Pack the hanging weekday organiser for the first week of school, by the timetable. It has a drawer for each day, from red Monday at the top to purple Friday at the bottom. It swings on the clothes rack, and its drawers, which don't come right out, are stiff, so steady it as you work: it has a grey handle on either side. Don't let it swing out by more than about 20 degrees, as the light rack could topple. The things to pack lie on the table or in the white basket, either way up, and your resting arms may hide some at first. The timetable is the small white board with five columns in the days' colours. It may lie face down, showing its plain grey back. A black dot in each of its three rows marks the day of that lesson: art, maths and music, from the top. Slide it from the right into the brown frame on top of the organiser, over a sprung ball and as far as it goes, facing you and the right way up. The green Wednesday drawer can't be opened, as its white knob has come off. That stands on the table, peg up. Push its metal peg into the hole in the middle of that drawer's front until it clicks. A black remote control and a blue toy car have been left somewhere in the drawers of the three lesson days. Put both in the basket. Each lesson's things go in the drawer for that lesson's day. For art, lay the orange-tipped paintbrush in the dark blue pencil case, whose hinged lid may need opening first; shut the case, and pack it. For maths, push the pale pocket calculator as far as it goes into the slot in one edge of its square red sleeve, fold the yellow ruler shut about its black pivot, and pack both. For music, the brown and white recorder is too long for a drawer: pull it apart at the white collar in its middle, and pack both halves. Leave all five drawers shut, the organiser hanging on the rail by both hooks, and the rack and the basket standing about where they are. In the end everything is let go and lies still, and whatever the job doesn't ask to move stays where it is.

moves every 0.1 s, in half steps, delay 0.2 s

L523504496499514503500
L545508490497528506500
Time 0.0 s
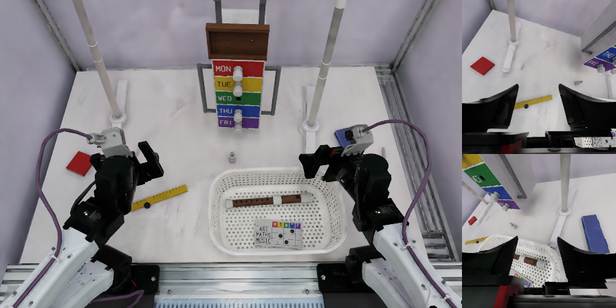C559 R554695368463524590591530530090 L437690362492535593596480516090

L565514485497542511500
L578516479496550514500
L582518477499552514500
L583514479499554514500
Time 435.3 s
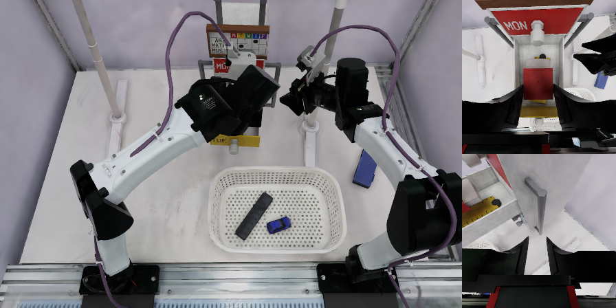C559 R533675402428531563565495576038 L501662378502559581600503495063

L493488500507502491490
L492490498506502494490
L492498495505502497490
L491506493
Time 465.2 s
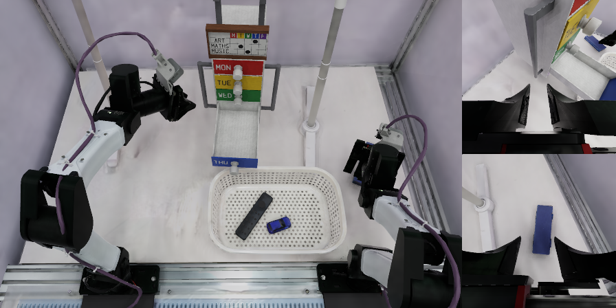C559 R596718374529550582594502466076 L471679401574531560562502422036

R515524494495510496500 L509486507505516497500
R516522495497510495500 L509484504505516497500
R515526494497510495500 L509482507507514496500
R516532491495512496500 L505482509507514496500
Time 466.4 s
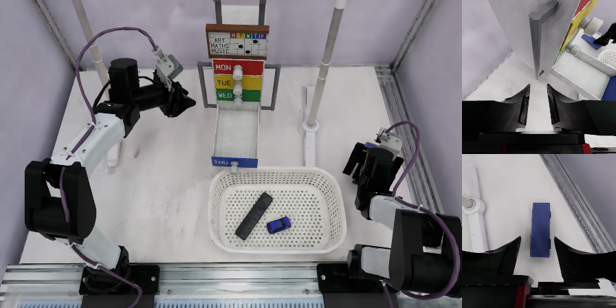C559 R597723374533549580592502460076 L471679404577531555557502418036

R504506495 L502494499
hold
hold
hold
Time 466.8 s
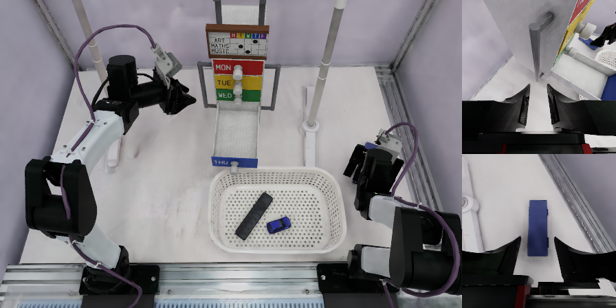C559 R598725373536551578591500458076 L471677404580528553554504416036

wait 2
R502512503
R504522507
R507528508
R507522508
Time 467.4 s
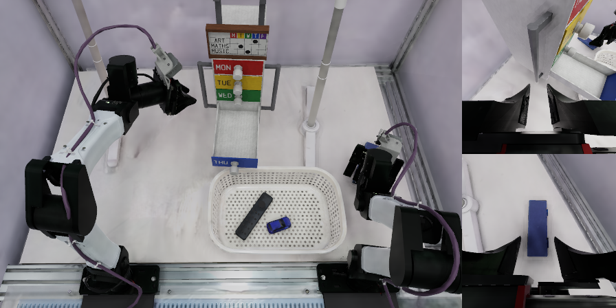C559 R598725373536550578591500458076 L471677404580529552554503416036

R505510513
R506504515506498499500
R506506515
R506508510
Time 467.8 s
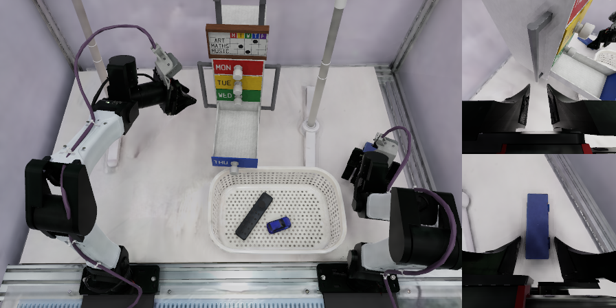C559 R599731374536552577591499458076 L471677404580529552554503416036

R505508509
R504502507
R503500505
hold
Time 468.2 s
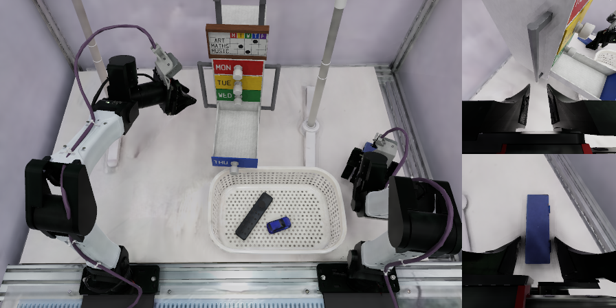C559 R599732375537551578591500458076 L471677404580529552554503416036

hold
hold
hold
hold
hold
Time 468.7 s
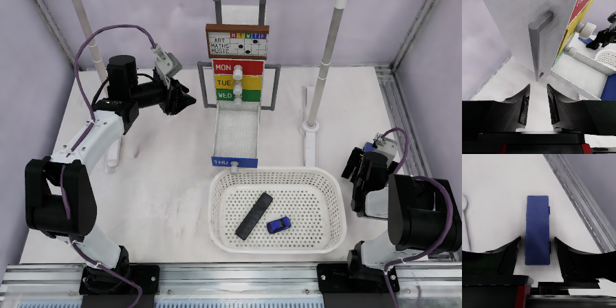C559 R599732375537550578590499457076 L471677404580529553554503416036

hold
R497502499500498500460
R497502499500500500460
R499502498499500498460
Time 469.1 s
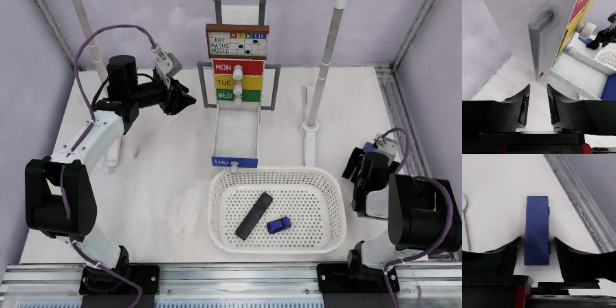C559 R600732376536550578591499458070 L471677404580529553554503416036

R501502497499500498460
R501502497499500498460
R501502497500500500460
hold
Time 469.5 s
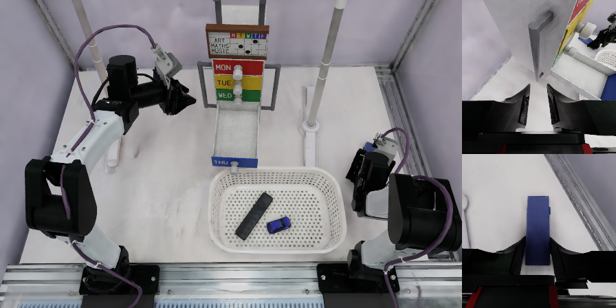C559 R599732376536550579591499459052 L471677404580529553554503416036

hold
hold
hold
R501482502502502499490
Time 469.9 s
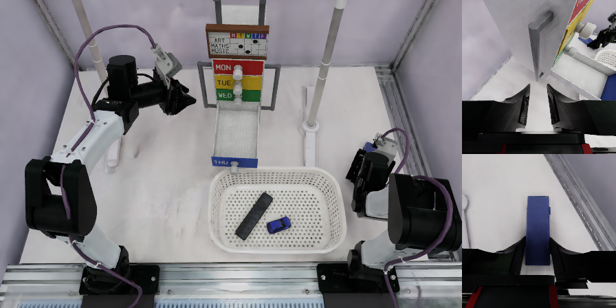C559 R599732376536550579591499459052 L471677404580529553554503416036

R500462504504500500490
R500452504
R502442508
R498438513
R496438516
R494430517
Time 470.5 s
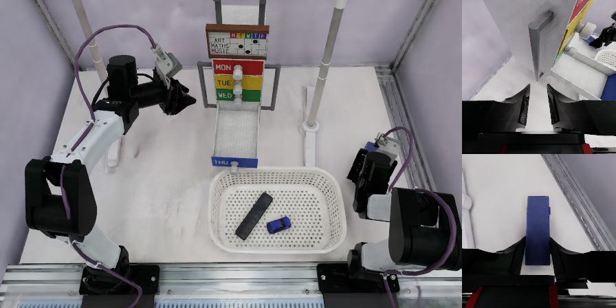C559 R599729374536550579591499459052 L471677404580529553554503416036

R494426517
R490424515
R489426513504502500490
R483424510503502501490
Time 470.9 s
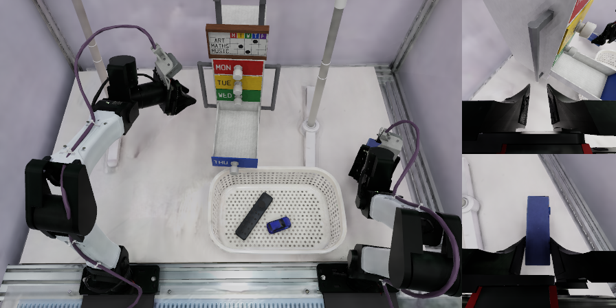C559 R599724374535551579591499459052 L471677404580529553554503416036

R476424507503502501490
R470422504504502502490
R469424502502502503490
R466424501502504503490
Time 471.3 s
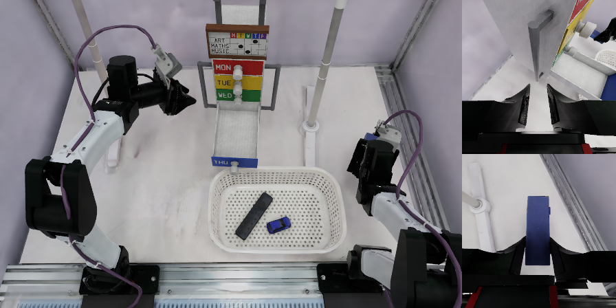C559 R596717374533552579593498462052 L471677404580529553554503416036

R465422500502504503490
R460420498503504505490
R459418497503504505490
R458418495503504505490
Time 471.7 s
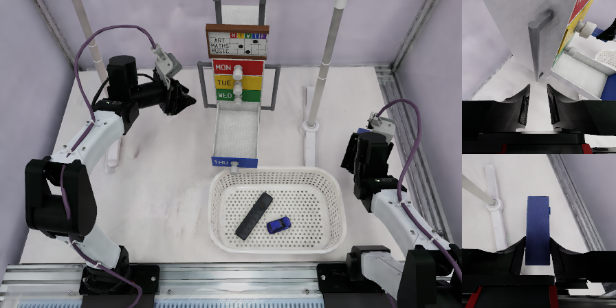C559 R588709374529554579594498467052 L471677404580529553554503416036

R455420494503504505490
R453422491505504504490
R453422491505506504490
R445418489505506504490
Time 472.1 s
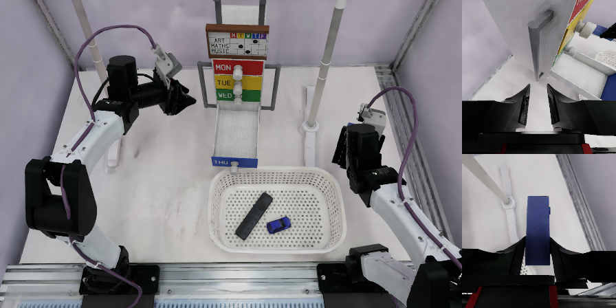C559 R579702373524556579596498472052 L471677404580529553554503416036

R440414489505506504490
R435418485505504504490
R438430481502504503490
R450442478501506502490
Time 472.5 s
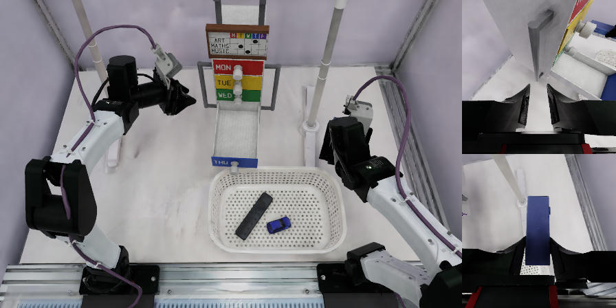C559 R567693372519557580597500477052 L471677404580529553554503416036

R449442477501508502490
R446440476502508503490
R443438473502506503490
R442438469504506502490
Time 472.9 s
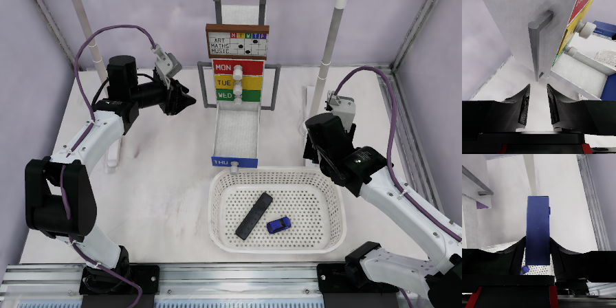C559 R555687369514559580599500483052 L471677404580529553554503416036

R445442465504506502490
R459448471503506501490
R461450470503506501490
R461450470504508500490
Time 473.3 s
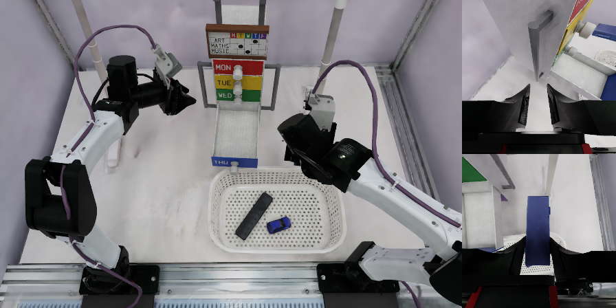C559 R544682365509560579599501488052 L471677404580529553554503416036

R457448470504506500490
R455450471504506500490
R471454478504508500490
R478456483507510500490
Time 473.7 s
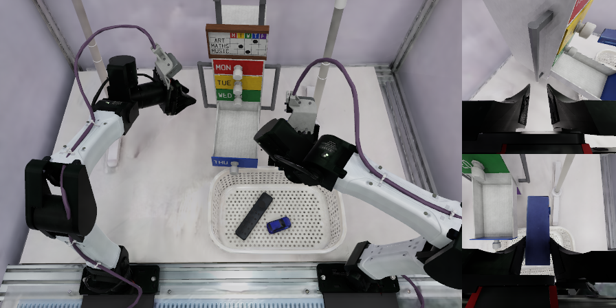C559 R531678359504563578600501494052 L471677404580529553554503416036

R480458486507508500490
R477456488507508500490
R473456490507508500490
R472456491509506499490
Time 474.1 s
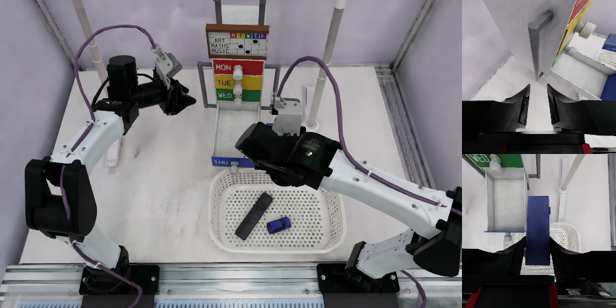C559 R524676356503564576600501496052 L471677404580529553554503416036

R475460494509506499490
R478462499508506498490
R478462506507508500490
R477462509507508500490
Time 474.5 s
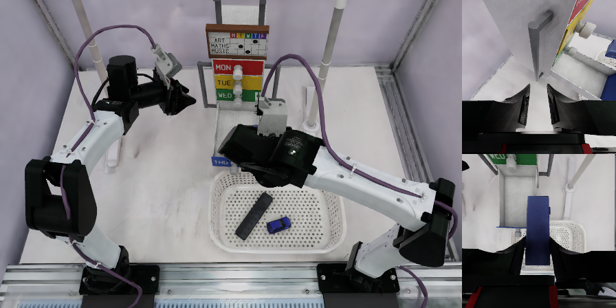C559 R516674354501565576600501498052 L471677404580529553554503416036

R474466511507506500490
R470468513506504499490
R474470520506506499490
R476470523504506500490
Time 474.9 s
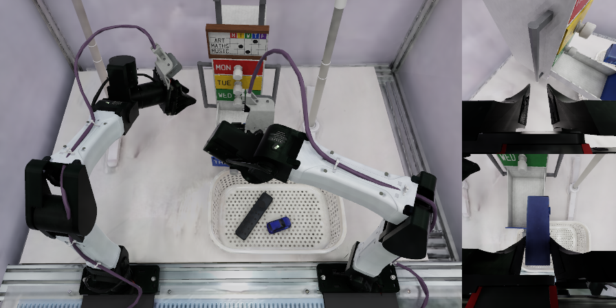C559 R511673354501566575600501498052 L471677404580529553554503416036

R480474526504506500490
R483474526503506501490
R484476528
R486480531
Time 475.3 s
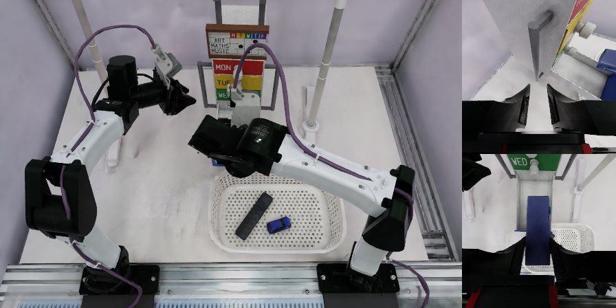C559 R504673357501566575600501498052 L471677404580529553554503416036

R487484533500504500490
R488484530
R487482526
R496486516
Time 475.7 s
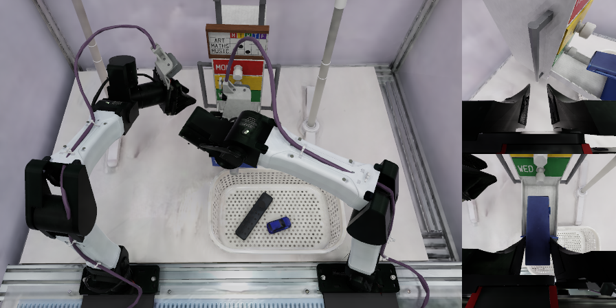C559 R499673362502566575600502496052 L471677404580529553554503416036

R502490511
R505492509
R505498509
R507504508
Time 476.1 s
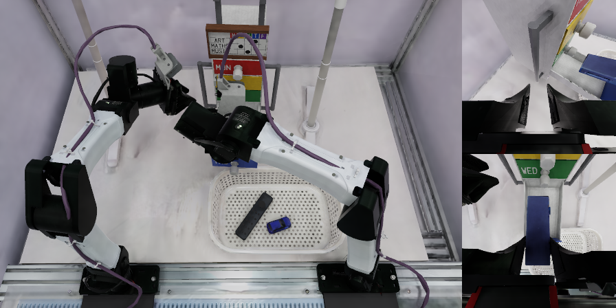C559 R497674365502567574600501496052 L471677404580529553554503416036

R509506507
R508496505
R510488506
R509484504
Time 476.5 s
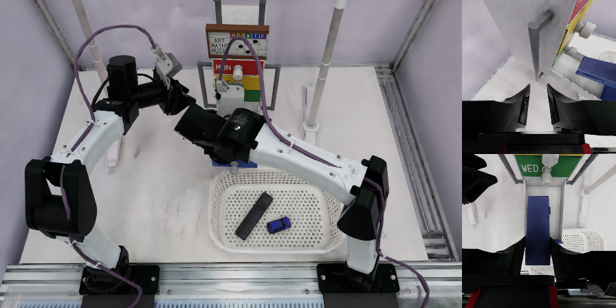C559 R496677365502567574600501496052 L471677404580529553554503416036

R511486503
R513486502
R513486502
R513486502
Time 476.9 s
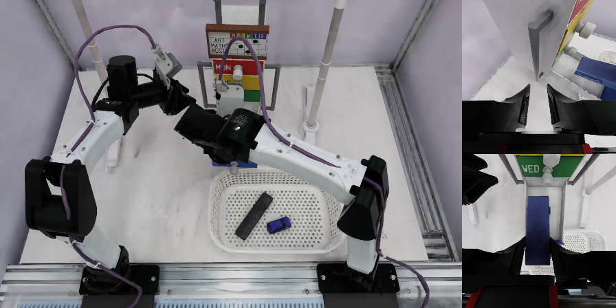C559 R496677366502567574600502496052 L471677404580529553554503416036

R512486500
R509486499
R509486499
R509486499
R509486499
R509488499
R505494501
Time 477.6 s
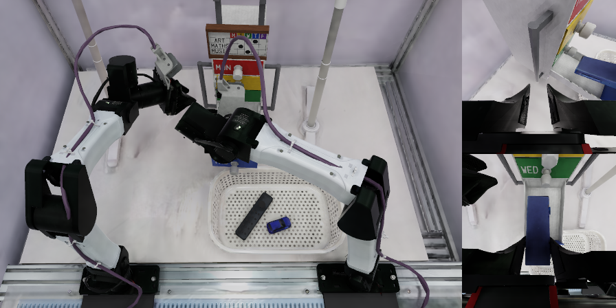C559 R496677366502567574600502496052 L471677404580529553554503416036

hold
hold
hold
R506518510502502496490
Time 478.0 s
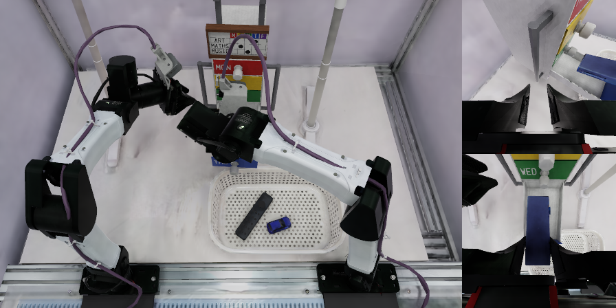C559 R497675366501567574600502496052 L471677404580529553554503416036

R510538517502502492490
R510546524502502492490
R502542531
R494526545
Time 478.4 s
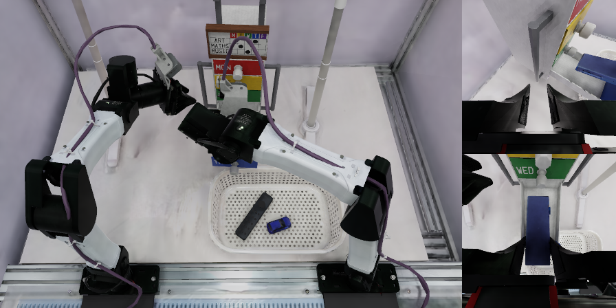C559 R499678367505567574600498495052 L471677404580529553554503416036

R493522555505500504490
R490518546
R485528534510496501490
R478540522514494501490
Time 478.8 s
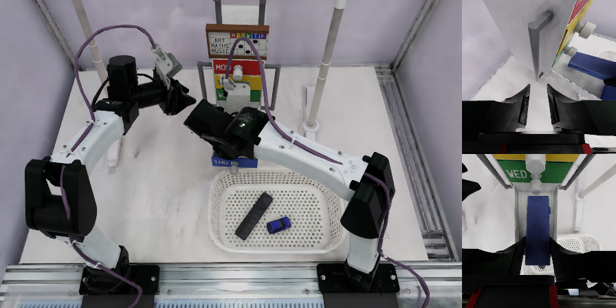C559 R502681373507565575600497493052 L471677404580529553554503416036

R479548515516494500490
R478532510516496504490
R475508508518498510490
R474496506517498513490
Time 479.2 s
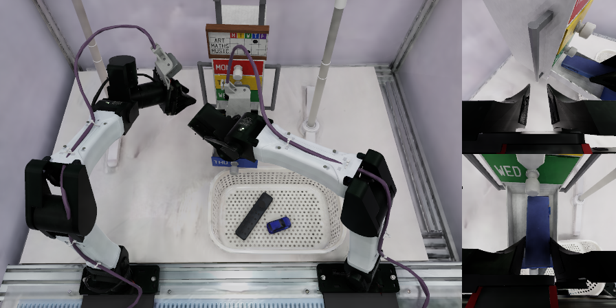C559 R503689376510563577600493494052 L471677404580529553554503416036

R477498504516498511490
R480504502517498509490
R482510501516498507490
R482506501513498506490
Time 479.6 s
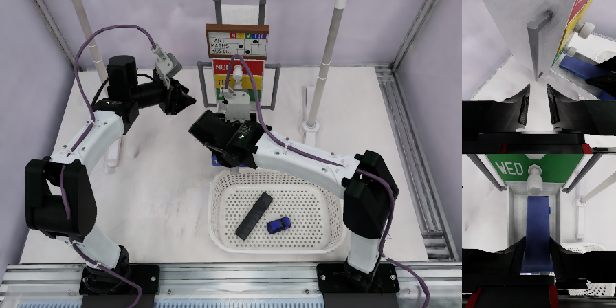C559 R502691377508559581600495493052 L471677404580529553554503416036

R482500501510498508490
R481496500507496508490
R483496498506496506490
R485496497503496505490
